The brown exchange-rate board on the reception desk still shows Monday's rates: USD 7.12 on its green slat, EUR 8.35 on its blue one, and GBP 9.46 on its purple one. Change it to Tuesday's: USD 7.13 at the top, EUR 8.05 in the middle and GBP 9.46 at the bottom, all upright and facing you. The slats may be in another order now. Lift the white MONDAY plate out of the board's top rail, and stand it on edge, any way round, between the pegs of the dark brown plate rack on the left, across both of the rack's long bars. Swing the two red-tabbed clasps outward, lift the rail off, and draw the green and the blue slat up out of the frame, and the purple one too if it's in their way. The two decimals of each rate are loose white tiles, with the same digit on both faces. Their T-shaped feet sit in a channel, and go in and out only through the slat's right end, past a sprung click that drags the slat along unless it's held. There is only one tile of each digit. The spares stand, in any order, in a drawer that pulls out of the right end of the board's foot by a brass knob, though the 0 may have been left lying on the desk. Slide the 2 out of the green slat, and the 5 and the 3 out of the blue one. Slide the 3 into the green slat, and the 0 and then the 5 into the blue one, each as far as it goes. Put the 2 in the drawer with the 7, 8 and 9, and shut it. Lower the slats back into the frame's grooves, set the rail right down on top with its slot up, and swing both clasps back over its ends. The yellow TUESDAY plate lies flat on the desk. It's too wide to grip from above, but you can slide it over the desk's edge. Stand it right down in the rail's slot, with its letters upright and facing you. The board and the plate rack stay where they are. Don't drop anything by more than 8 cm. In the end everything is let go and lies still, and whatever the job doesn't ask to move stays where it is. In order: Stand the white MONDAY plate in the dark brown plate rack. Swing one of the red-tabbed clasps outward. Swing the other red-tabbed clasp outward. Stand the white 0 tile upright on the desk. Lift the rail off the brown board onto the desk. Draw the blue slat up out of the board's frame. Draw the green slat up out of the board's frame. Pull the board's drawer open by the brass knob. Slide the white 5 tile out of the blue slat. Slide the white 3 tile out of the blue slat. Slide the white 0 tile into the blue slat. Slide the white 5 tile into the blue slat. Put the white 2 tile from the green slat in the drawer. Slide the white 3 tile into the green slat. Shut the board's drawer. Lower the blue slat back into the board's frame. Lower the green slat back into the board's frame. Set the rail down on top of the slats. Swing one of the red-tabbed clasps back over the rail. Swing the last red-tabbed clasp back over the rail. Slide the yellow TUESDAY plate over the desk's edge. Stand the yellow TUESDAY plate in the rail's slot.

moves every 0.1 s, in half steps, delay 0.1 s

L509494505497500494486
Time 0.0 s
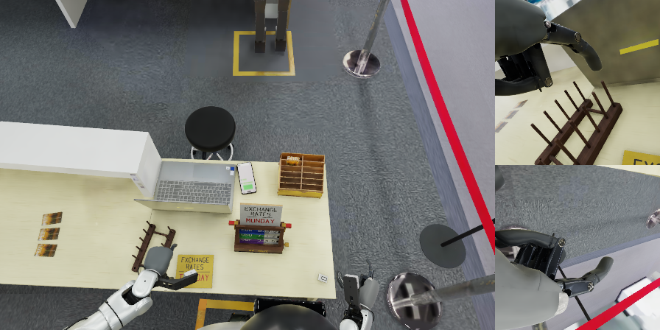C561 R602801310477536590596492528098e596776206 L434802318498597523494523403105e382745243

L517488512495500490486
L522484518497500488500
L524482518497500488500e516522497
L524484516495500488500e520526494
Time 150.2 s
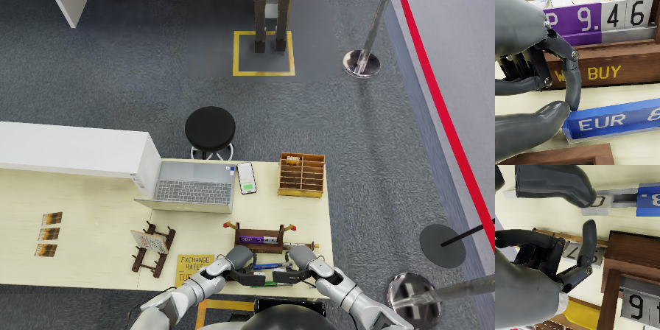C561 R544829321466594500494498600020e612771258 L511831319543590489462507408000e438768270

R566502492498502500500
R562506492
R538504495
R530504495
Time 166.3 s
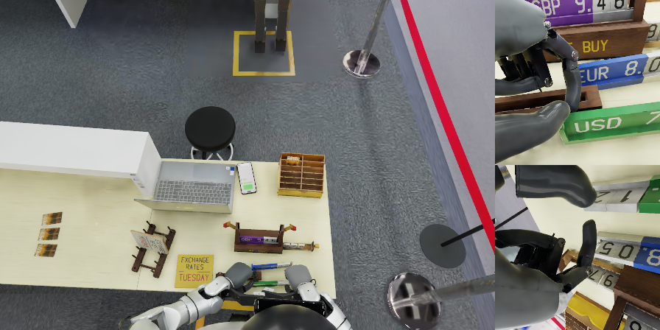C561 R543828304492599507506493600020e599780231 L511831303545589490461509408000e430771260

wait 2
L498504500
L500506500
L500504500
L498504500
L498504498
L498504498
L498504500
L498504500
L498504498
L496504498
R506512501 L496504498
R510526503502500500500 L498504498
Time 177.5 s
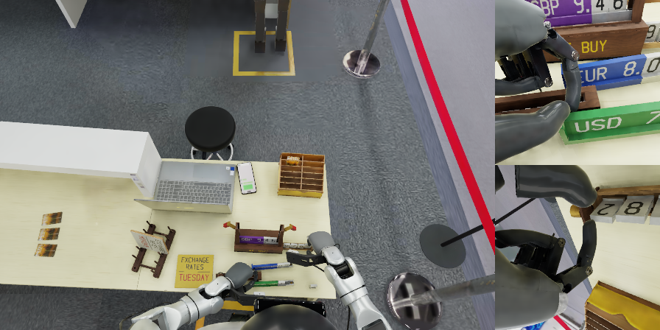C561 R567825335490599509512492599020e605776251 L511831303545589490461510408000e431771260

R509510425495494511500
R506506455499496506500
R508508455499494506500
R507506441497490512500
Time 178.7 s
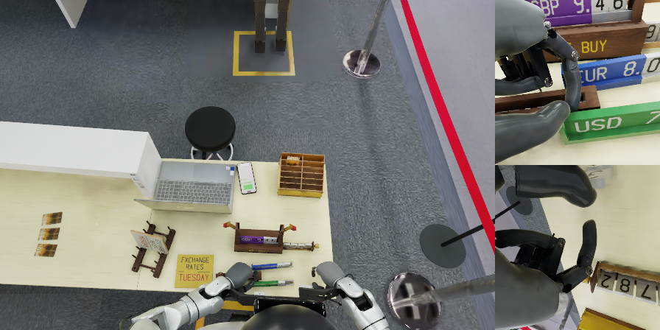C561 R569829306470595502500498600020e618774229 L511831303545589490461510408000e431771260

R503500488500498504500
R503500488
R505502489
R503502490498498502500
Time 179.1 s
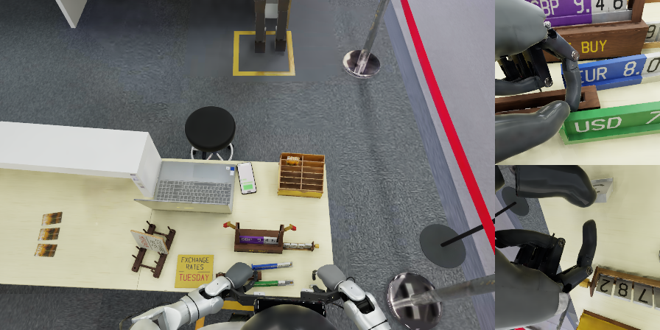C561 R569829303468595501498498600020e619773227 L511831303545589490461510408000e431771260

R503500490
R503502494
R502500496
hold
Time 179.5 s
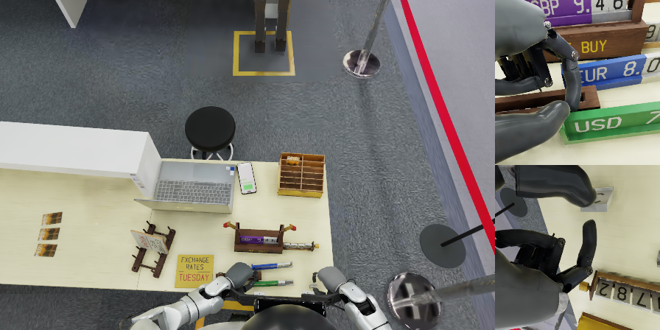C561 R570830301467594500497499600020e620772226 L511831303545589490461510408000e431771260

hold
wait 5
R502514500
R502530500500498502500
R498532500
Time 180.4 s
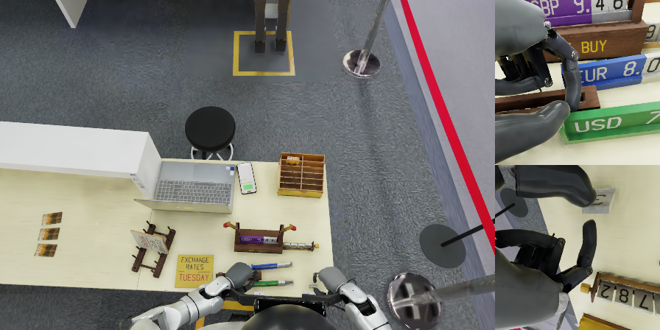C561 R570831301466594500497499600020e620773226 L511831303545589490461510408000e431771260

R498526502
R496514500500500500492
R496506500500500500492
R496502500500500500491
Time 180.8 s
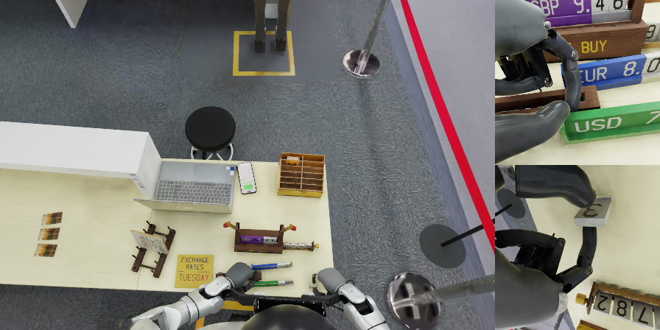C561 R570836301466594500497499600020e618773228 L511831303545589490461510408000e431771260

R496500500500500500494
R496498500500500500491
R496496500500500500494
R498480500
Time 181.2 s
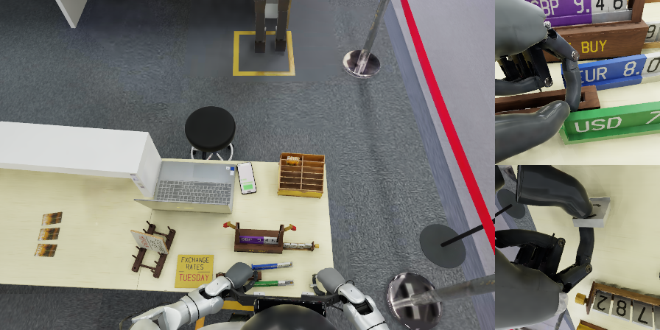C561 R570836301466594500497499600006e618773227 L511831303545589490461510408000e431771260

R498462500
R502444500
R502434500
R502460500
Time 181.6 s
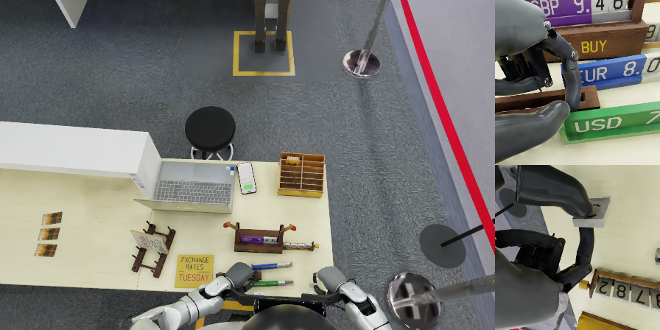C561 R569827301466594500497499600006e620772226 L511831303545589490461510408000e431771260

R502490500
hold
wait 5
R477514508
R457528514
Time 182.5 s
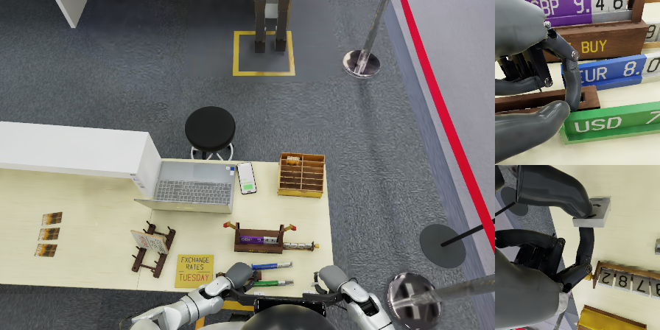C561 R569824301466594500497499600006e621772226 L511831303545589490461510408000e431771260

R451526515500498504497
R471512509
R476512506
R478518506
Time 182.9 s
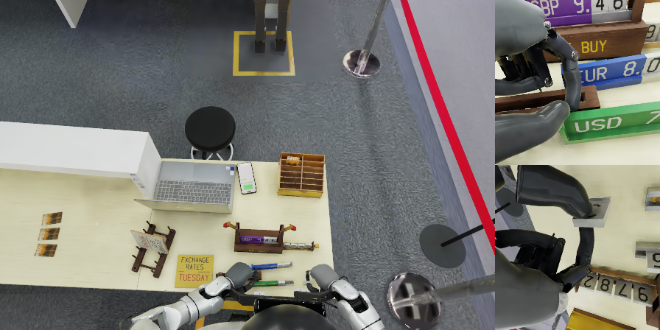C561 R563828303465594499497499600006e616775228 L511831303545589490461510408000e431771260

R476518504
R480512504
R484510503
R488508505
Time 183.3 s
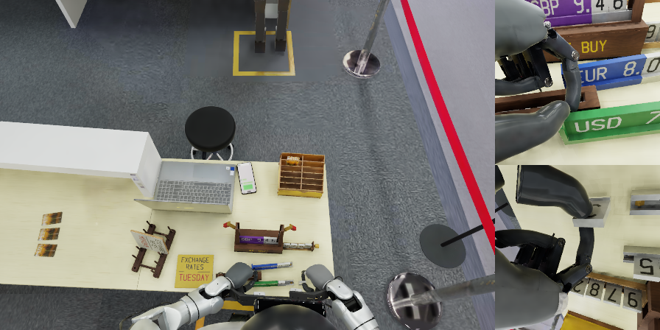C561 R559832304465594500497499600006e612776230 L511831303545589490461510408000e431771260

R488506503
R488506503
R488506503
R488506503
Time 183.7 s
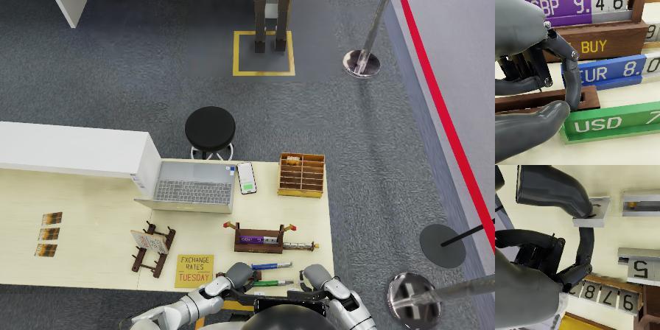C561 R557834304465594500497499600006e611777231 L511831303545589490461510408000e431771260

R490504503
R494500501
R496498500
hold
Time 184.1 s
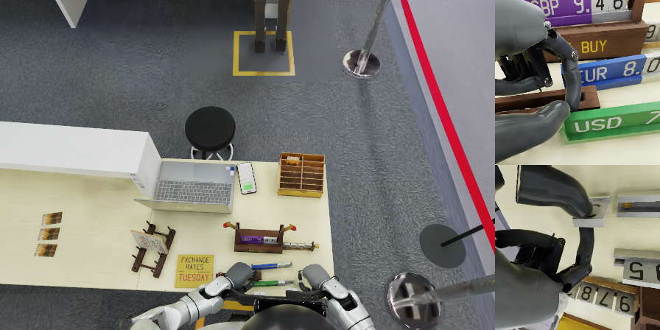C561 R556835304465594500497499600006e610777232 L511831303545589490461510408000e431771260

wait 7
R498500502
hold
R496500500
R494502501
R492502501
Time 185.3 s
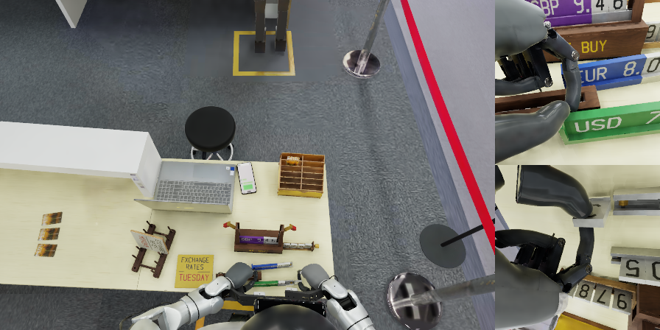C561 R555835305465594500496499600006e610777232 L511831303545589490461510408000e431771260

R492502501
R492500499
R490500499
R490500499
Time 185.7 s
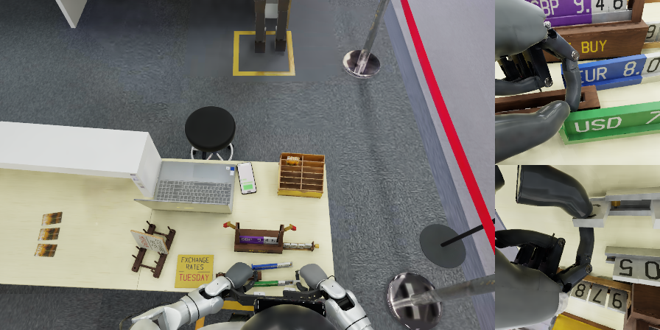C561 R553835305465594500497499600006e608778232 L511831303545589490461510408000e431771260

R488500499
R490500501
R490500499
R490500501
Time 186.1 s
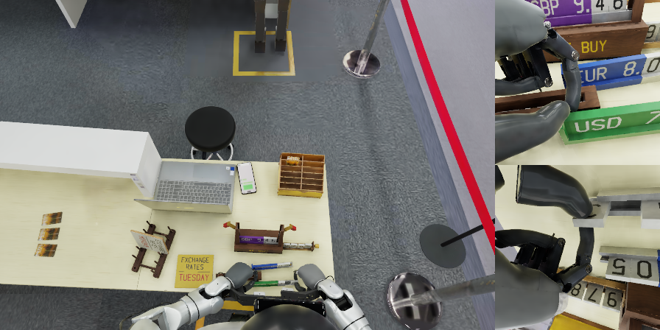C561 R551835304465594500497499600006e607778232 L511831303545589490461510408000e431771260

R488500499
R492500501
R492500501
R492500499
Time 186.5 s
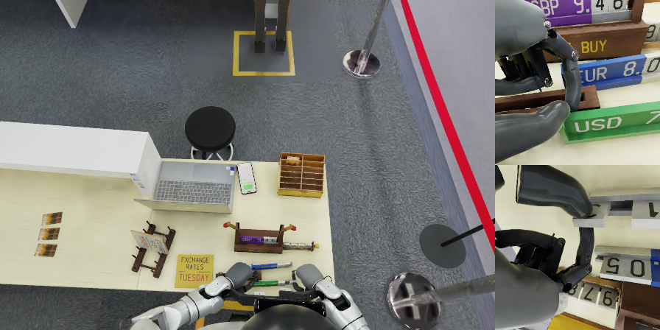C561 R550835304465594500497499600006e606778232 L511831303545589490461510408000e431771260

R490500499
R490500499
R490500499
R490500499
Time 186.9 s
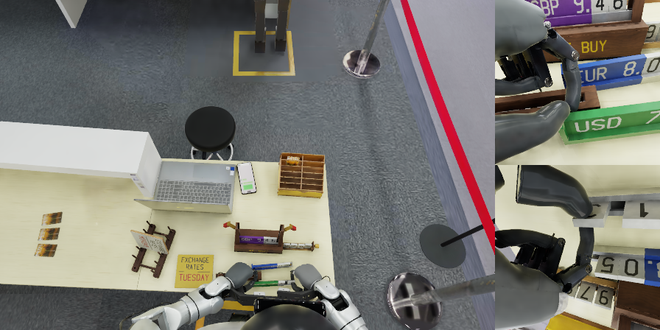C561 R548835304465594500497499600006e605779232 L511831303545589490461510408000e431771260

R488500499
R488500501
R490500501
R490500501
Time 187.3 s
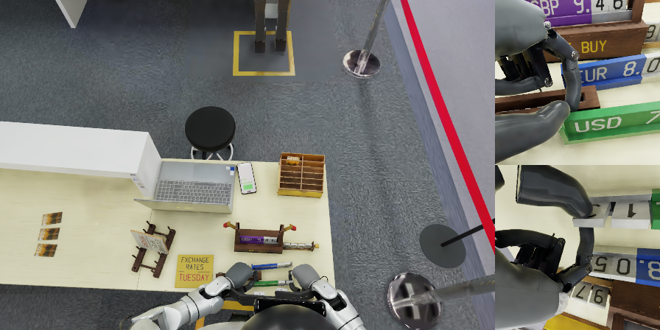C561 R546835304465594500497499600006e604779233 L511831303545589490461510408000e431771260

R488500499
R490500499
R494500501
hold
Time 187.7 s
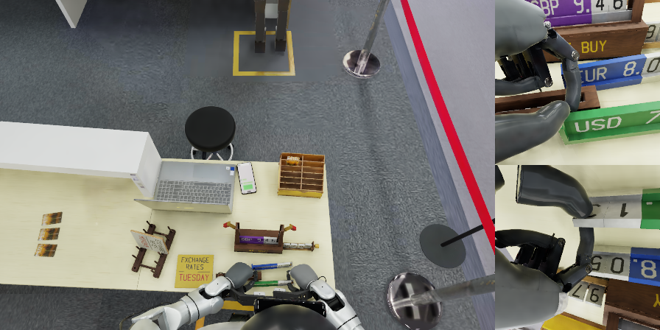C561 R545835304465594500497499600006e603779233 L511831303545589490461510408000e431771260

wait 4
R500500500
hold
hold
hold
R500500500500500500514
R500500500500500500509
hold
hold
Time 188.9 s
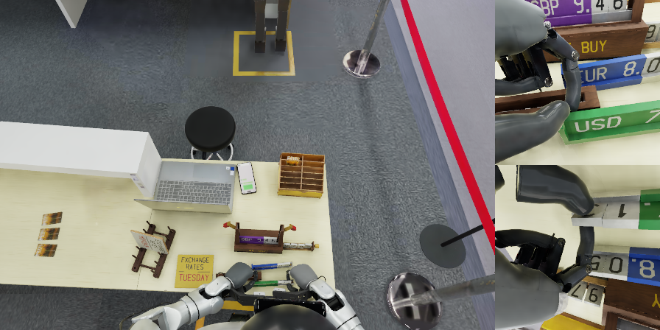C561 R544835304465594500496499600010e603779233 L511831303545589490461510408000e431771260

hold
hold
R502500500500500500513
R502500500500500500513
R500500500500500500507
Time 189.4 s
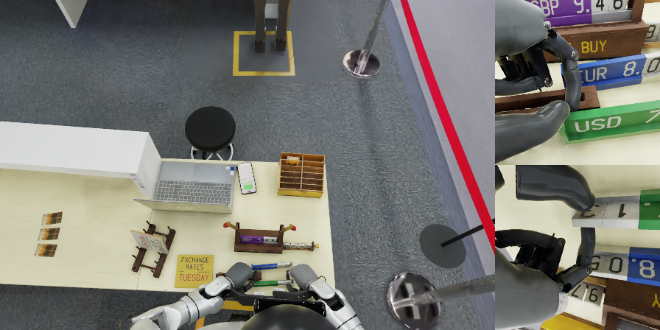C561 R544835304465594500496499600017e603779233 L511831303545589490461510408000e431771260

hold
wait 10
R500476500 L492484499498500502500
R500454500 L486464497496498504500
R511468507 L478464502
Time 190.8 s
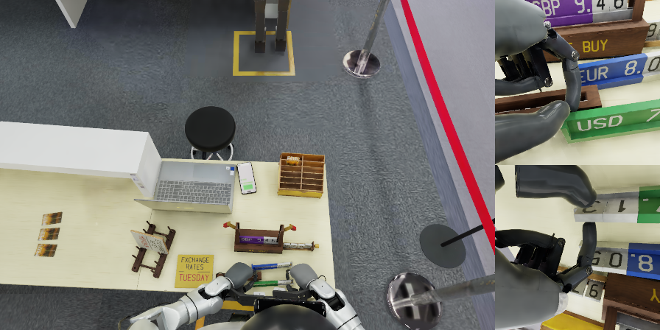C561 R544833304465594499496499600019e603779233 L511831303544589489461508408000e430771260

R517488512502502498500 L474478504500500498500
R520496516 L470484507
R518496516 L472484507500502498500
R520496516 L472484507
